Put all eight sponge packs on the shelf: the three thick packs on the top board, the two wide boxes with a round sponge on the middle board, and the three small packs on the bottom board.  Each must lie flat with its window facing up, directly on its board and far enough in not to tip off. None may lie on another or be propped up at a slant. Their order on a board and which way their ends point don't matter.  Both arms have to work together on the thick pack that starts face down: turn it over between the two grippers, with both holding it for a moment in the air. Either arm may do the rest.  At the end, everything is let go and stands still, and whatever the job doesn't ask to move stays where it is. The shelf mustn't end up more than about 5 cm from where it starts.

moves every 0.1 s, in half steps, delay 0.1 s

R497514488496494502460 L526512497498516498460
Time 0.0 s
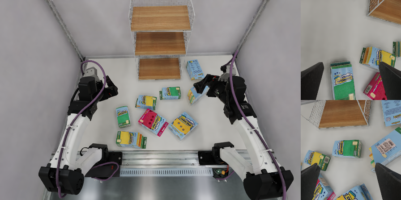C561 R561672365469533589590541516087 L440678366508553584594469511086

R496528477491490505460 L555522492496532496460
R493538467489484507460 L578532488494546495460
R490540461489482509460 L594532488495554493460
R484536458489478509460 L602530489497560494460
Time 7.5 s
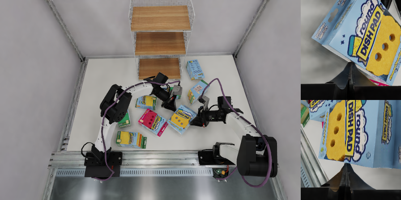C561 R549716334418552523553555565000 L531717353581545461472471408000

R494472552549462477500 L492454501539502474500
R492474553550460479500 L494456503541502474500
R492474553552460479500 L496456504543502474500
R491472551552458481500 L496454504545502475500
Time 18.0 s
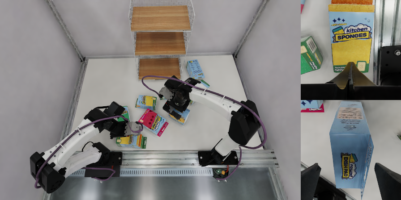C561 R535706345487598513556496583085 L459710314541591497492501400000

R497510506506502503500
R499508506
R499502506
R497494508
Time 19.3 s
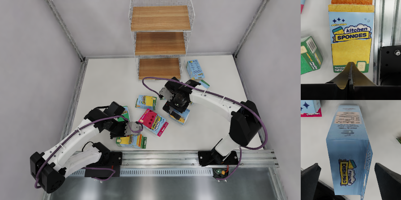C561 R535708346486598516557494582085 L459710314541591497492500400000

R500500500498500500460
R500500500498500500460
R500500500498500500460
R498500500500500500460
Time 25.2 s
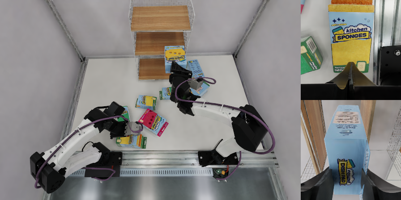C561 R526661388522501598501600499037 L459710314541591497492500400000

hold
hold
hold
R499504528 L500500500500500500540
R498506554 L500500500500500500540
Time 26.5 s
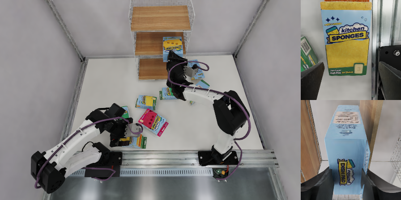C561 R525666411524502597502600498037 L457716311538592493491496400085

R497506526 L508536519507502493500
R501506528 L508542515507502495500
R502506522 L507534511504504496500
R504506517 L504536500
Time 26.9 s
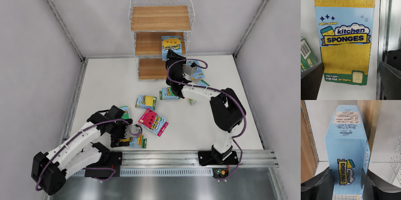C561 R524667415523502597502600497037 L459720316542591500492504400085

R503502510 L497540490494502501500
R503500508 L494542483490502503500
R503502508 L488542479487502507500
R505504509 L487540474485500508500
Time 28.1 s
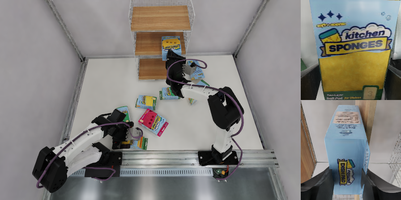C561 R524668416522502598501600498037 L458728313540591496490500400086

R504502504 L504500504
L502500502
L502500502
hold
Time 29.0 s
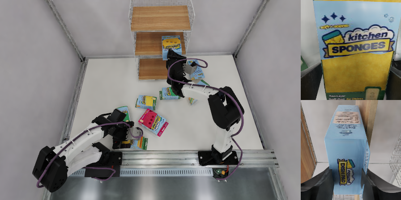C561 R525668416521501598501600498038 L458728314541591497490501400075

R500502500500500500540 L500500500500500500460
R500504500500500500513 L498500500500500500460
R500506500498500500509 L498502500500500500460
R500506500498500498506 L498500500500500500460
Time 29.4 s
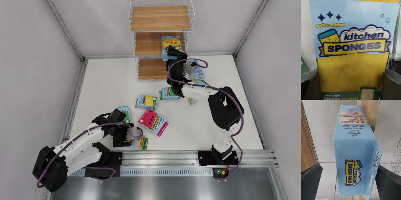C561 R525668417521501598500600499085 L458728314541591497490501400068

R500508498
R500508498
R500506500
R500508498
R500506498
R500506478 L500470498
R501504456 L500442498
R503500438 L502414500
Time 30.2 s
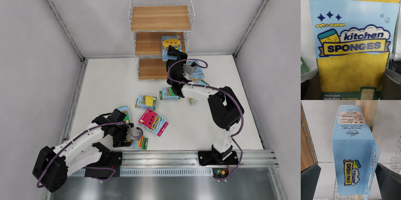C561 R525672416521503598502600496085 L458728313540591495490499400068

R501472430 L503414506
R502446428509502507500 L502430504
R511466449511504507500 L496450496
R519500470509506507500 L496456496
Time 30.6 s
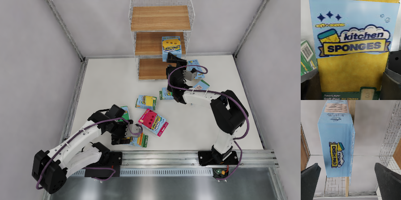C561 R524672406518504598503600496085 L458718314541591496490500400068

R524532486508506505500 L502452502
R523546492506506503500 L503450506
R518530518506506505500 L507454511504500496490
R512512541506504503500 L511456513504502496490
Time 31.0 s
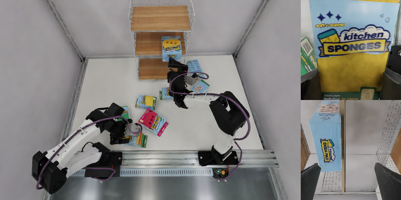C561 R525680404519504598503600496085 L458714314540591496490499400068

R509488563508504505500 L516462520505504494490
R504470577509502507500 L520464524507506495490
R496462576509500507500 L521472530507508493490
R495470570506498505500 L523476531507508493490
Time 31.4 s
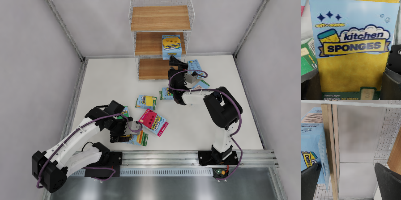C561 R528681415522502597502600497085 L460711315541591495488500401068

R495482550 L526478535509508491490
R495490532 L528476537511508491490
R494488515 L532476544513508489490
R493482509 L533476546513508487490
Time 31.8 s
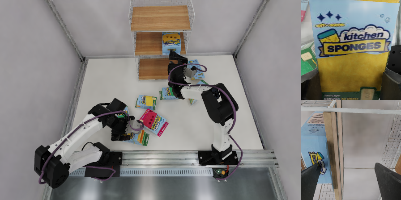C561 R527681420522502598501600498085 L461712317541591492484498401068

R496470500 L533476546513508487490
R497460492 L533474546515508488490
R497456472 L535472546515510488490
R501444452 L533472548513510487490
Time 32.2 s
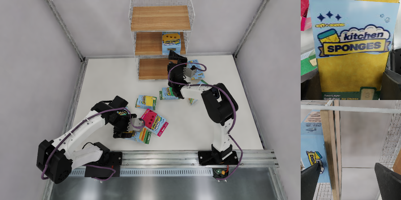C561 R527681420522504598503600496085 L464712321543590492480500402068

R504442424508500501500 L533472546513508487490
R504450404508498499500 L530472543513506487490
R506460404508500497500 L528470537513506489490
R520464410514494485500 L530468539513508489490
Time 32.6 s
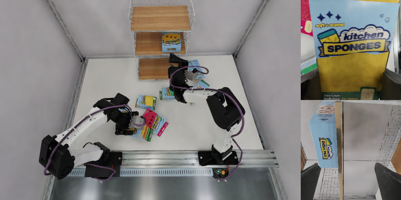C561 R527679409518504598504600496085 L466711324545589492477503403068

R529460413521490474500 L530468541513508489490
R529460435518490478500 L526472537511506489490
R523452438523486474500 L526470535511506489490
R521448438527480469500 L526468537511506489490
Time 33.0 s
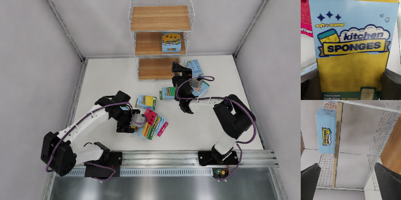C561 R531679398514498599516599500085 L468710327546588492474504403068

R526460422528476461500 L530464541513506489490
R527460418529472457500 L532464544513506489490
R520452422533472457500 L532464542513508489490
R512452425533470455500 L532462542511508489490
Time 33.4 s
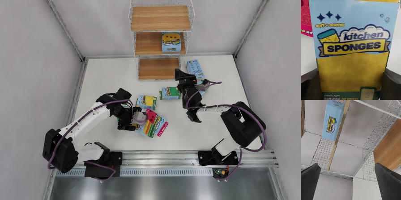C561 R536679386501490599535593509085 L471709330548587492472507404068

R500458428533470453500 L530462541511508489490
R493468429529470453500 L530462541511508489490
R485470432529470451500 L528464537511508489490
R481474434529470451500 L528464537511508489490
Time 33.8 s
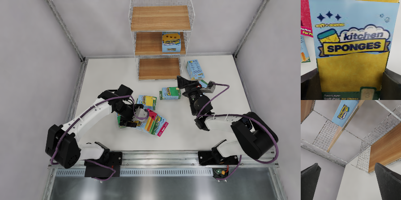C561 R538677376483481597551582525085 L474707334550586492468509406068

R473480437529470451500 L526464535509508489490
R468488440528470449500 L528462537509506489490
R460494445526470448500 L526462537509506491490
R455498447524472448500 L526462535509508491490
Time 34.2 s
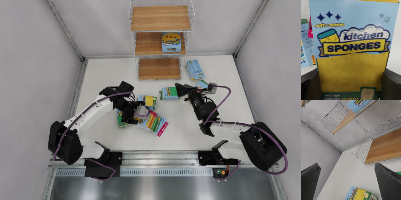C561 R535675368466475591563566542085 L477704338552585492466512407068

R451508451522472446500 L527464533509508491490
R447516448522472446500 L525464533509508491490
R447524448520472444500 L525466531509508491490
R451528449520472444500 L525464531507508491490
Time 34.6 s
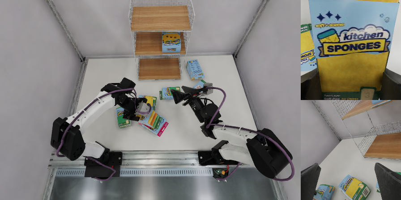C561 R529675361449476583569545556085 L479702341554584492463516409068

R453530449520472446500 L525464531507508491490
R455532451522472446500 L523464531507508491490
R455536451522472446500 L523464531507506491490
R457536453522472446500 L523464529507508493490
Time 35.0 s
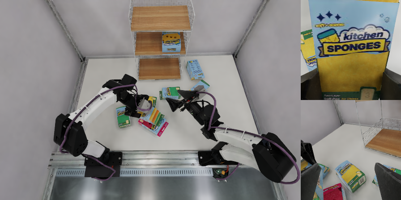C561 R522679355434484573570523568085 L482700345556583492460518410068

R459534453522472448500 L523464529507508493490
R458530455524472448500 L523464529507508493490
R460524460523474452500 L522466524505506492490
R464514464523476458500 L520468522505506492490
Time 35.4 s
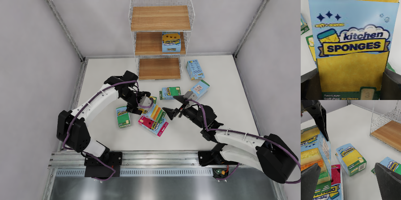C561 R517687348422498562562501578085 L485698349557582491457521412068

R471504473522480466500 L516470520505506492490
R482494482518486478500 L512474515505504494490
R483490486516488484500 L511474513505504494490
R483486488513490487500 L513474513505502494490
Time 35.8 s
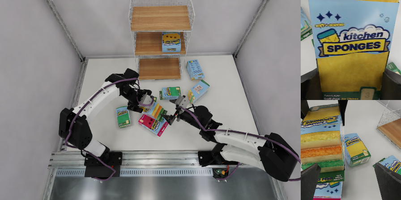C561 R514691345417508556555487583085 L486697350558581491456522413068

R481482486513490489500 L512472515505502494490
R481480486513490489500 L512472515505502494490
R481482488513490489500 L512474515505502494490
R483482490513490489500 L512474515505502494490
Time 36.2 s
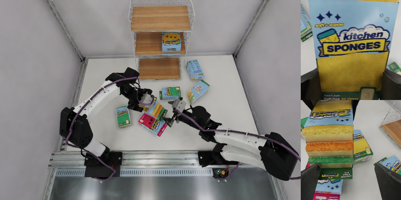C561 R512693342415512552549481585085 L487696351558581491455523414068

R485478494513492493500 L511476513503502494490
R488478497510494497500 L509476511503502494490
R490476497508496499500 L509476509
R490476499506496503500 L507476509
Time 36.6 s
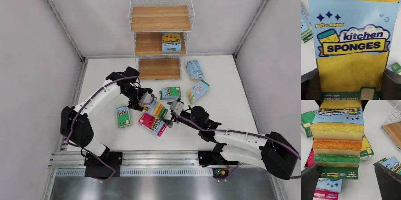C561 R512693342415515551547476585085 L487696352559581490454523414068

R490472499506498503500 L507476509
R490472499506498505500 L507478509
R492478497 L506486505
R496486500 L502494500
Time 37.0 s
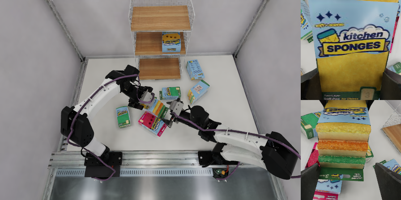C561 R511691341414514550545475586085 L488693353560579492454525415068

R500490502
R500490502
R500492502
R500494500
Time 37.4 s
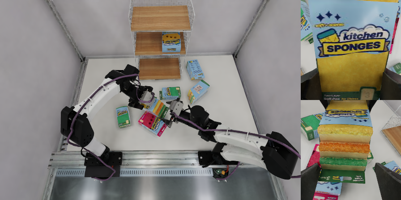C561 R511690341414513550545475585085 L488693353560579491454525415068

hold
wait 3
R483502506500504502500
R469504509500508504500
R464504512499510506500
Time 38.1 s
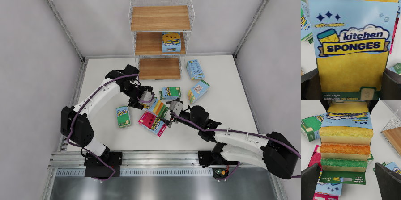C561 R508691341414513549545475586085 L488693353560579491454525415068

R470496521501512508500
R481486526501512510500
R481480526503508510500
R482484522501506510500
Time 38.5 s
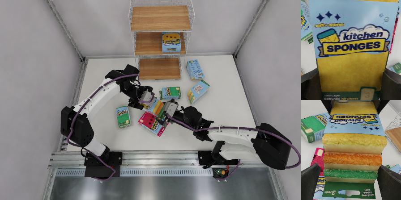C561 R504692343415513551547474584086 L488693353560579491454525414068

R482490518499504508500
R484492518499504508500
R484492516499504508500
R486492515499504508500
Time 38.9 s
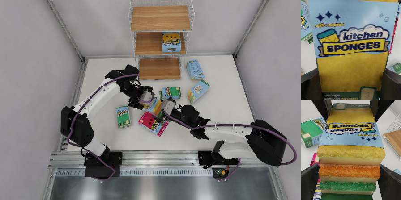C561 R501692345415512551547474584086 L488693353560579491454525414068

R493494511499504506500
R497492508499504506500
R499492506497504506500
R499494506497504506500
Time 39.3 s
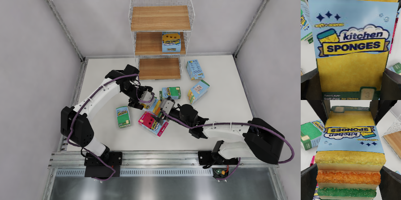C561 R501692345415512551547474584086 L488693353560579491454525414068

R499494506497504506500
R500496504498504504500
R500498504
hold
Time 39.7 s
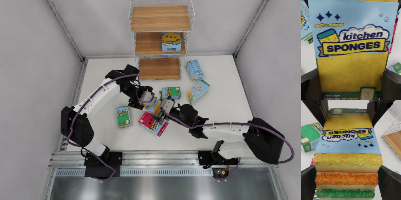C561 R501691346416511553549476584086 L488693353560579491454525414068

hold
hold
hold
hold
R500500498502500500460
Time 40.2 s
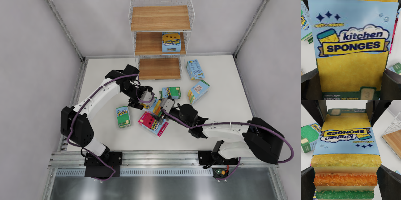C561 R501691346416511553550476583086 L488693353560579491454525414068

R500500498502500500460
R500500500502500500460
R500500500502500500460
R500500500502500500460
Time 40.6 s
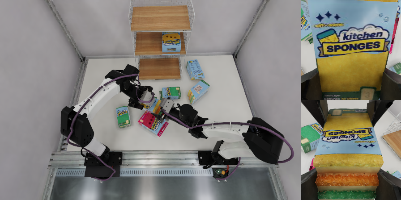C561 R500691346416511553550476583068 L488693353560579491454525415068

R502500500502500500460
hold
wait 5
L500502500500500500519
L500502500500500500519
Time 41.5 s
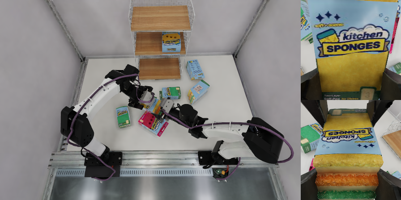C561 R500691346416511553550476583067 L488693353560579491454525415068

L500502500500500500518
hold
R502508498
R502510498
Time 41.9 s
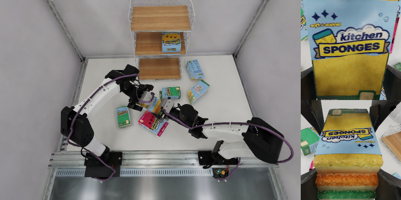C561 R500690346416509553550476583067 L488693353560579491454525415085

R500508498
R500506498
R500506498
R500506498 L486474497
R500506498 L474446497
R500504498 L470432499
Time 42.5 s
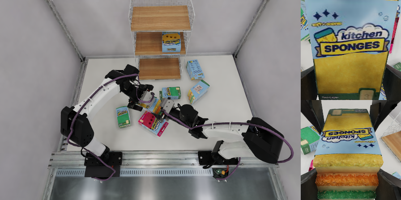C561 R500691346416510553550476583067 L487692353560580491455524414085

L466412498502500498500
L463412490502500498500
L465420484
L470452481501488492500
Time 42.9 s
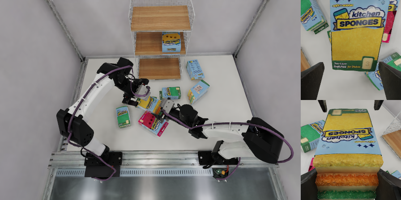C561 R501692346416511553550476583067 L482680355560580495458526413085

L476484477501474486500
L480506476502462480500
R500496500 L488514485505454476500
L496512502511452473500
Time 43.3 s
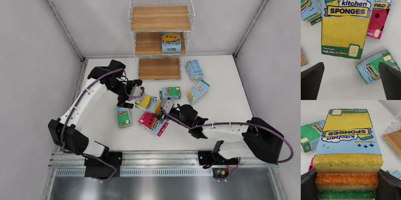C561 R501692346416511553550476583067 L476681349563578503472526408085

R500496502 L499514512511448471500
L496514518513448473500
L493512523513444473500
L491512525515444475500
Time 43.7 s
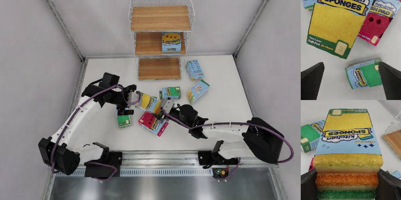C561 R501692346416511553550476583067 L474686346568570520497530405085

L489514525515442475500
L487512525515442475500
L487510525515442475500
L489508525515442475500
